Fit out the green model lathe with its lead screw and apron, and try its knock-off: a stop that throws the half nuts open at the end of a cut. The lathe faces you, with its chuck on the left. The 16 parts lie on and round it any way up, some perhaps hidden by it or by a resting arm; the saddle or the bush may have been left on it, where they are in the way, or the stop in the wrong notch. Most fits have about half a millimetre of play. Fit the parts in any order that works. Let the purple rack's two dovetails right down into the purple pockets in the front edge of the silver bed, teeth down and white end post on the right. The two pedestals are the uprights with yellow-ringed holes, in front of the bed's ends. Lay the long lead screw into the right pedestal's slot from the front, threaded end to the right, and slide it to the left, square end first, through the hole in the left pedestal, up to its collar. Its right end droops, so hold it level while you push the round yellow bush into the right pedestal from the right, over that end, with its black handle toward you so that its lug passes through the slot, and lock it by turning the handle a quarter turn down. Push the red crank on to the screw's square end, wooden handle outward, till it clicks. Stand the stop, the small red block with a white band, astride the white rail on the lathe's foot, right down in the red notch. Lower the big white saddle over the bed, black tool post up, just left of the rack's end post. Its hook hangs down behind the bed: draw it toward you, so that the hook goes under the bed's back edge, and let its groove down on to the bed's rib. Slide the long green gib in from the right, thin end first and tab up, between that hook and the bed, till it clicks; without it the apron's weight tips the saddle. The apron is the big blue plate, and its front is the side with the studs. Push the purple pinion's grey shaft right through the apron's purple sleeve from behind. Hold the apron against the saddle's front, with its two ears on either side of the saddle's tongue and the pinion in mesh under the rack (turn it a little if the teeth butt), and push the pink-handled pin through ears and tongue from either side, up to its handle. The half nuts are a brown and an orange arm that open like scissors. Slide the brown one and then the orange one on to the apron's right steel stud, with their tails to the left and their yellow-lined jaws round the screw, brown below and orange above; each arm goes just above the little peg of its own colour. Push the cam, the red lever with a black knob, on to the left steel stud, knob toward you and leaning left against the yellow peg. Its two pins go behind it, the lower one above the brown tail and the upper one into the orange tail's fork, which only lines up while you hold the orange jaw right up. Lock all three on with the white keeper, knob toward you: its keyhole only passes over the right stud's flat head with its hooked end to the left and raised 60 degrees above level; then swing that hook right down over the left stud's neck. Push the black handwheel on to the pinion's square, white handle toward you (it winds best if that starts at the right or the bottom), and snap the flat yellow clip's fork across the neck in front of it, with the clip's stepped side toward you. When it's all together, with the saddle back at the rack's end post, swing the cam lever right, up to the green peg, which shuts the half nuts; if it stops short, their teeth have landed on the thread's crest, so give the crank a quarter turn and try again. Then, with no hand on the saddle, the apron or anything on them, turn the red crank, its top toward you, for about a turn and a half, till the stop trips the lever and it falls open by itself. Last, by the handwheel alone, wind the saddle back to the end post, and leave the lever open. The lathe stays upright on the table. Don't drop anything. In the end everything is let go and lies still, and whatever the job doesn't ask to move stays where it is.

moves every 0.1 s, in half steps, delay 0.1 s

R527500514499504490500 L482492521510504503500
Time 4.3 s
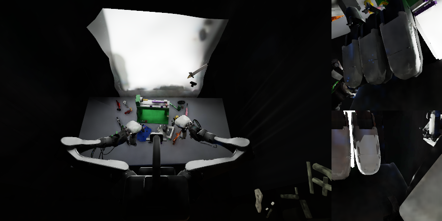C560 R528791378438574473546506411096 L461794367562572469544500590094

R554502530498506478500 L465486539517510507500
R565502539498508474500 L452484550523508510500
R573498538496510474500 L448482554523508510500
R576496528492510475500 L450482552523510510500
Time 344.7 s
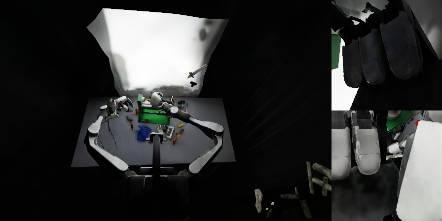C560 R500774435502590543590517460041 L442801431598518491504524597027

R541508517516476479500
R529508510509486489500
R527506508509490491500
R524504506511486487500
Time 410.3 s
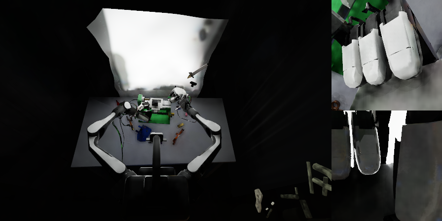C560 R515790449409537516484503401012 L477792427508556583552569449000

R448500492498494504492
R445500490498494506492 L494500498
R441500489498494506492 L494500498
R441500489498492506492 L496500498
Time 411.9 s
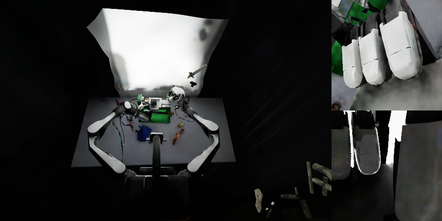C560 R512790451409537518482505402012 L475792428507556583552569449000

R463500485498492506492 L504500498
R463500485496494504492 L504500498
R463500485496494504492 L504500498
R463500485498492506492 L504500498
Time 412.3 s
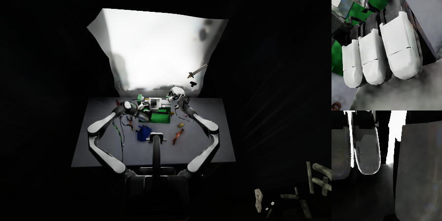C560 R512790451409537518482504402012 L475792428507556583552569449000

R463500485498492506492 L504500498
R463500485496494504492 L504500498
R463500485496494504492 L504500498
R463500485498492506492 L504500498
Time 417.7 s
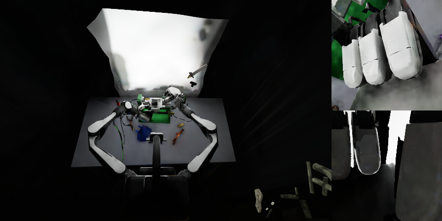C560 R504790449407534513487502401019 L477792427508556583552568449000

R500498500500500502505
R500498500500500500505
R500500500500500500505
hold
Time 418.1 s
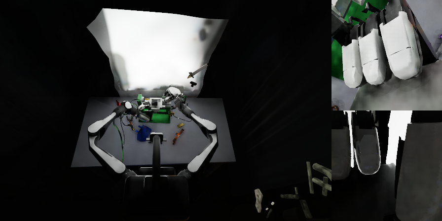C560 R504790449407533513487502401020 L477792427508556583552568449000

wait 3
R498488500
R494478498
R492454499
R484436497
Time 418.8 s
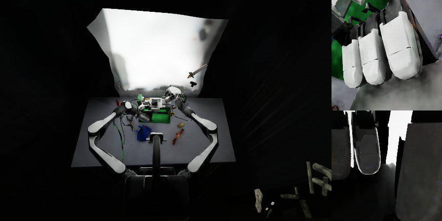C560 R505787449407535514486502401021 L477792427508556583552568449000

R515454491502498496500
R541482485505500490500
R549500488505502490500
R543504489503502492500
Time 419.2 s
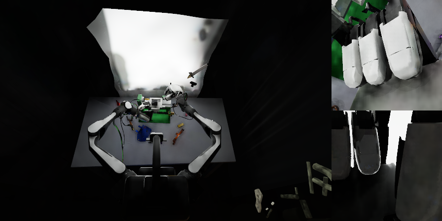C560 R509780448409538514487505401021 L477792427508556583552568449000

R537506489503500492500
R529506488503500492500
R523506490
R517504491500500496500
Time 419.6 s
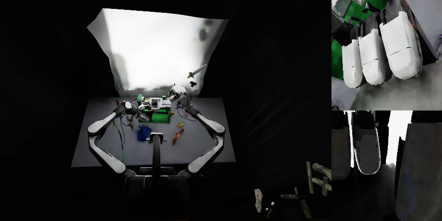C560 R515781446410542515487507401021 L477792427508556583552568449000

R519506493
R516504495502500496500
R514506495
R514504495500500496500
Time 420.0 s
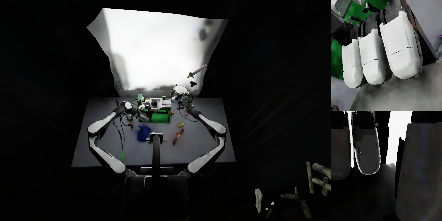C560 R518782445411544515487509401021 L477792427508556583552568449000

R512504495
R506502496
hold
hold
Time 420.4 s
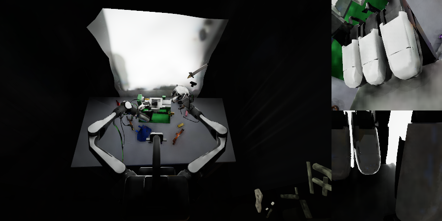C560 R520782445412545516487509401021 L477792427508556583552568449000

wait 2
L475498484
L451494466
L448496470
L457504465490490497514
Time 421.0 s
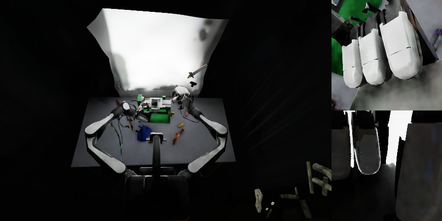C560 R520782445412545516487509401021 L471791423509556583552568448000

L470508453482486495506
L480514444477484492509
L482518444473482492510
L484520449473480490518
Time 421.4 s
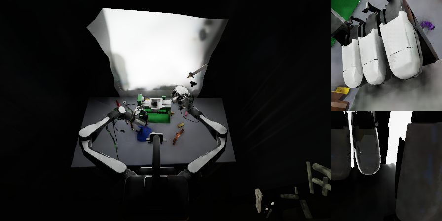C560 R520782445412545516487509401021 L468793414504568573561556445003

L484520449473480490516
L484522449473480492522
L484520449473480492519
L484520449471478492521
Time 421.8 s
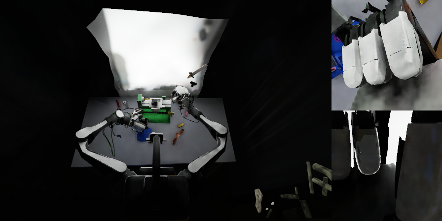C560 R520782445412545516487509401021 L466797404500581559573540445020

L484522447471478492516
L488514469484488497511
L488514471486490497508
L490512471482488495506
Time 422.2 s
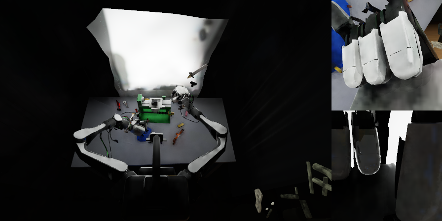C560 R520782445412545516487509401021 L464800396498589546581528448031

L488514469482488495505
L491508481490492497500
L493508485492494499500
L495506486490492497500
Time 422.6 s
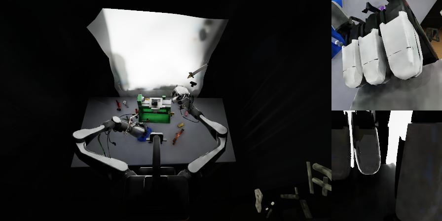C560 R520782445412545516487509401021 L463802392499593537585521451032

L493508483490492497500
L493508485492494497500
L493508485492494499500
L495506486492494499500
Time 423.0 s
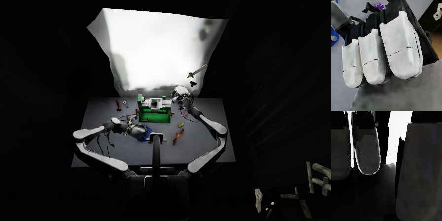C560 R520782445412545516487509401021 L462803389499595531587516454032

L495504490494496498500
L496502496
L496502500
hold
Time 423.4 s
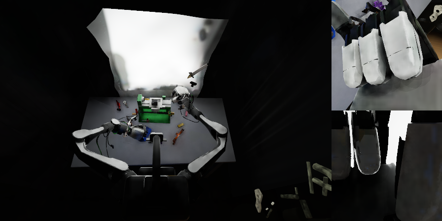C560 R520782445412545516487509401021 L462804387499596529588514455032

hold
L498518506
L497532510
L497538512
L500524506
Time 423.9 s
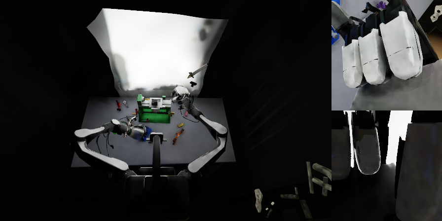C560 R520782445412545516487509401021 L461808388500596529588514455032

L500518506
L500518506
L500520506
L500518504
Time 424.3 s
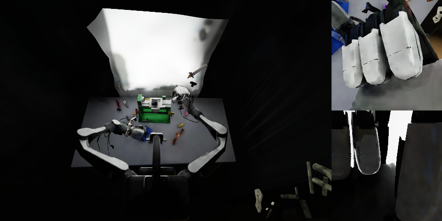C560 R520782445412545516487509401021 L461811390499596529588514455032

L502516502
L500516504
L500516504
L500512504
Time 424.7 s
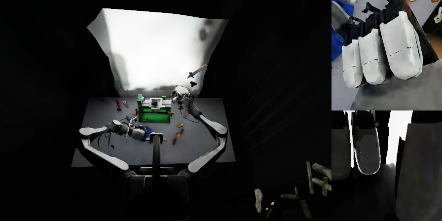C560 R520782445412545516487509401021 L461814390499596529588514455032

L500506502
hold
hold
hold
L502500500498500500465
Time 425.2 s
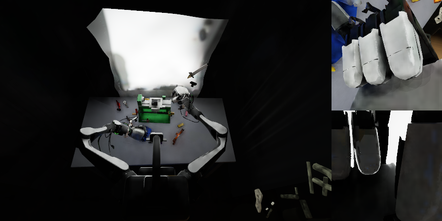C560 R520782445412545516487509401021 L461815390499596529588514455032

L502500500498500500465
L500500500500500500479
L500500500500500500487
L500500500500500500487
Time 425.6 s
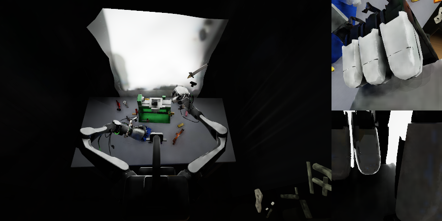C560 R520782445412545516487509401021 L461815390499596528588514455017

L500500500500500500487
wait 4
L500474500
R498500500 L498448498
L510438495494494494490
L521444492487488487490
L533466483479484484490
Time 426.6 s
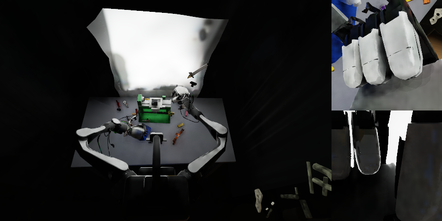C560 R520782445412545516487509401021 L462807389500597522591509459017

L542482477473482482490
L544488475471482480490
L544488475471482480490
L542490473469482482490
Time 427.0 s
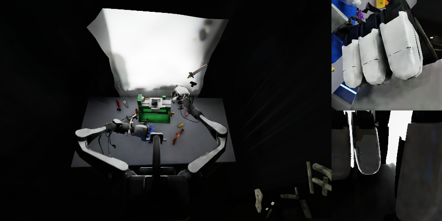C560 R520782444412545515487509401021 L470804385511599504596490472017

L542488473469484482490
L542486473469484482490
L540484473467484481490
L540482473467486481490
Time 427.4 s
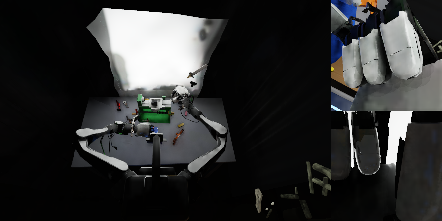C560 R520782444412545515487509401021 L477801381525596484596474489017

L538482473467486481490
L538482473467486481490
L538480473467488483490
L536478475465488483490
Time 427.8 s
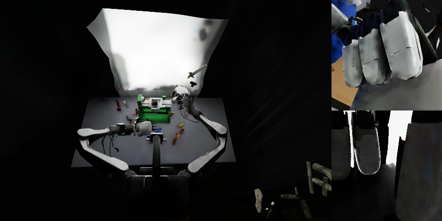C560 R520782444412545516487509401021 L484798376538586466592462506017

L536476477467488481490
L536474479467488481490
L534476477465488481490
L534476477465488481490
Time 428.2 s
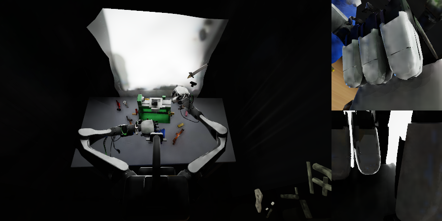C560 R520782444412545516487509401021 L490794373552571452585455525017

L532474476465488483490
L532472478465490483490
L532472478465490481490
L529470482465490481490
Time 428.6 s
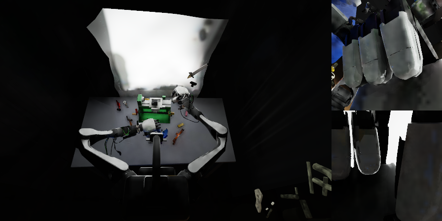C560 R520782444412545516487509401021 L496789369564551443577454544017

L527472482465490481490
L527470484465490481490
L525470484465492481490
L517480487479496488490
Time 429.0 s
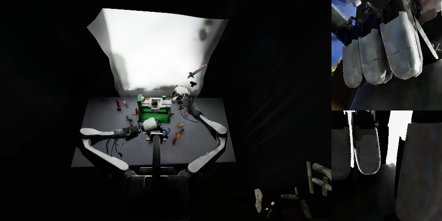C560 R520782444412545516487509401021 L501784367573528438567458561017

L515484491481496490490
L515480493477494488490
L515480493479494488490
L511486493487498493490
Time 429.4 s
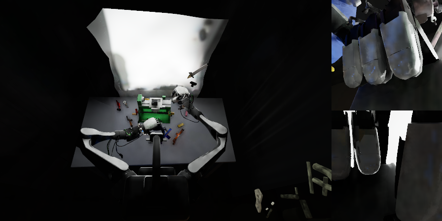C560 R520782444412545516487509401021 L503781366577515438562463569017

R500498494502496498500 L509488493489498493490
R501496488506492496500 L508484495485496491490
R501498484508488495500 L510482495483496489490
R505500484507490492500 L510482495483498489490
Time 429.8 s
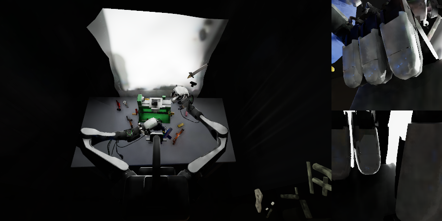C560 R519781443412546513492513401021 L504779366579506439559467574017

R505502488504494494500 L508486495489498491490
R502500494 L506490496494498496490
R502502496 L504492496
L502492498
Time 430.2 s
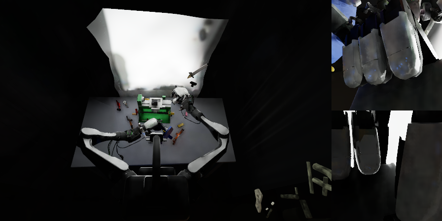C560 R519781442413548512495515401021 L505778365580501440557470576017

L502494500
L502494500
L502494500
L502494500
hold
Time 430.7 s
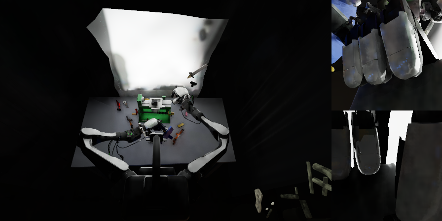C560 R520781441413548512495515401021 L505778365580500440557469576017

hold
hold
R501494488510488495508 L504490500487496493490
R500490474519476487508 L510480499471492486490
R507490466523472484515 L514478497465492483490
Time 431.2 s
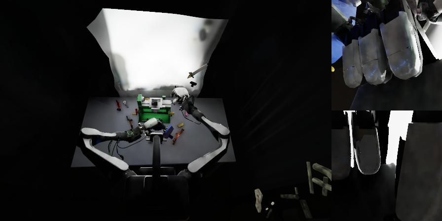C560 R519780439414550507505522403023 L506775366582490443553474581017

R509490465523474484514 L514480495465492485490
R509492467523474484519 L512482497465492485490
R506490468523474486516 L512484497465492485490
R506490470523474486520 L510486499465492485490
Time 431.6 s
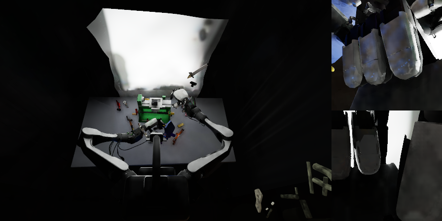C560 R519779432419559499527535410037 L508770366583467455544489589017

R506488472525472486516 L510486499465494485490
R508490475525472484520 L510488501465494485490
R510490479525474486516 L508488503465492485490
R510490479523474486520 L506490502465492485490
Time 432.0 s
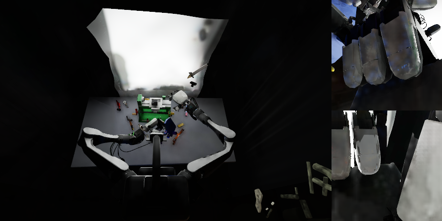C560 R520777426427568494548545425053 L510767368580448471538507592017

R506492478523474486516 L506492502465492485490
R506490480525474486520 L506494502465492485490
R506488480525472488517 L504494502465494485490
R505490482523472488520 L504498504465494485490
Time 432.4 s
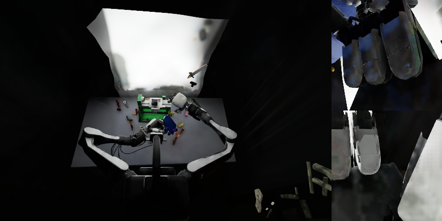C560 R520776420436577492567550445069 L510765370574434492534526590017

R505492484523474488516 L502500506465492485490
R505492484525474486518 L502502504465492485490
R503490484525472488515 L502504502467492485490
R503490486525472488511 L502506502467492487490
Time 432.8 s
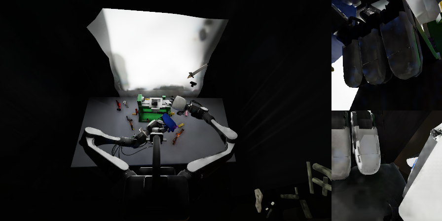C560 R521776416447584493581549468085 L509764373566426515531545584017

R503492490525472486507 L500508504465492487490
R503492490525472486505 L500510502465492485490
R501492490525472488505 L500512502465492485490
R499494490523472488500 L500516500465490487490
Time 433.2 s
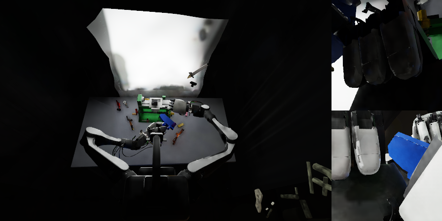C560 R522776413457590499590543494088 L508766375555427540530562573017

R499494492523472488500 L498516500467490487490
R499494492525472488500 L498518498465492487490
R501496492523472488500 L496518498465492487490
R501496492523472488500 L496522496467490487490
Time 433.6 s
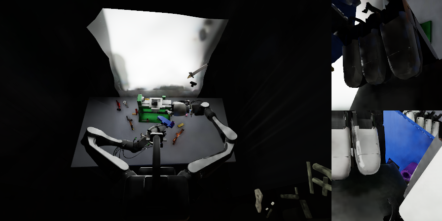C560 R523776410467594506593532518089 L506770377543435562530576558017

R498496496523472488500 L496524494467490487490
R496496498515482493500 L497526492465490489490
R496494502504494500500 L497526490465490489490
R498496504 L499526488469492490490
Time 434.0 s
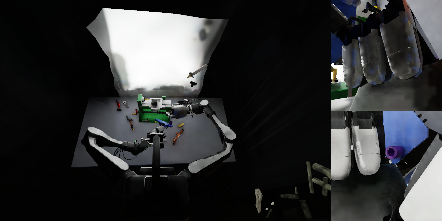C560 R523776409471595512591523533089 L504775377530450581532586541017

R500496504 L501524486475494492490
R498496502 L501520486479496492490
R498496502 L501514488482496495490
L501512488486498497490
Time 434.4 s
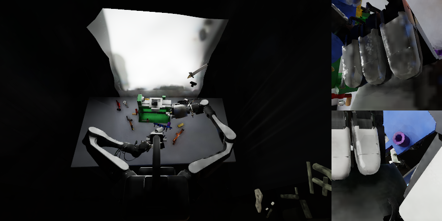C560 R523776410471595512591524533089 L503780376523463590534590528017

L501510490488498495490
L503510490488498495490
L503514490486498497490
L505508490492500497490
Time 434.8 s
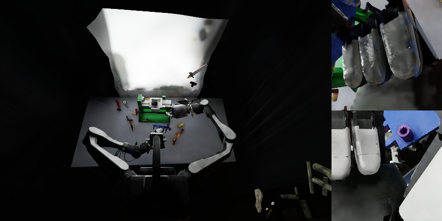C560 R523775410471595512591524533089 L502782375518471594535591522017

L505500492
L507498492
L504500494
L504498496
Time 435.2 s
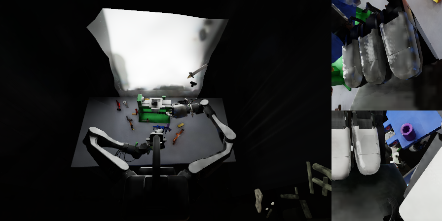C560 R523775410471595512591524533089 L502783375517472594536591520017

L504498496
L504500498
hold
hold
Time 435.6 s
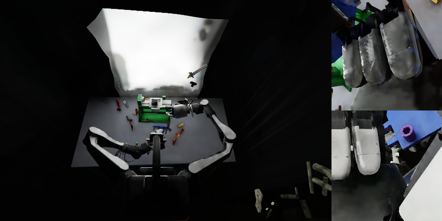C560 R523775410471595512591524533089 L502782374518472594536591521017

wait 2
L474484500
R500502500 L450468502
L443468506
R502510478494512502500 L437466507
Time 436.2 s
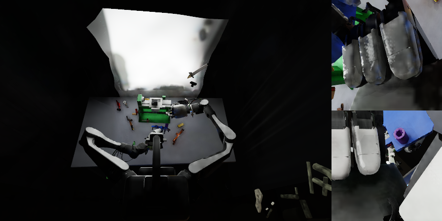C560 R522775410471595512591524533089 L496778374519471594537591520017

R503516458490524505500 L432462503
R506518454490520503500 L444468502
R508522450488522501494 L440470503
R504520452486528503494 L434464503
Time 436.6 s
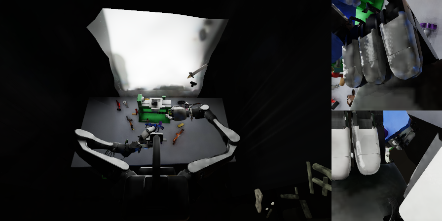C560 R522777404467594511594531517089 L486772375519472594538590520017

R504520454486522501500 L444470502
R502520454486520501489 L440470503502498506490
R500520454486526503490 L434466503
R499520460488520501493 L442472501
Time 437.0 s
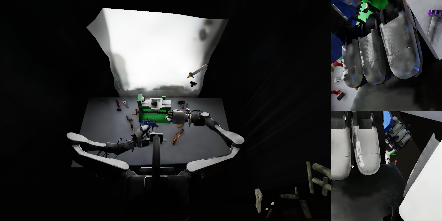C560 R522780397466594508594535497080 L476766374519472594539590518017

R496524454486522503488 L463486505504496506490
R494526451484530505489 L484496505
R491534441478532504483 L496498502
R485534439478532504488
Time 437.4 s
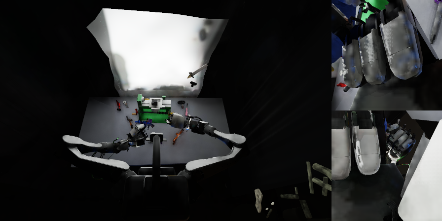C560 R522784390463593507589538475066 L472764374519472594536591520017

R479534440477530506484
R474536442475530506489
R470534447477530508484
R464532447477530508488
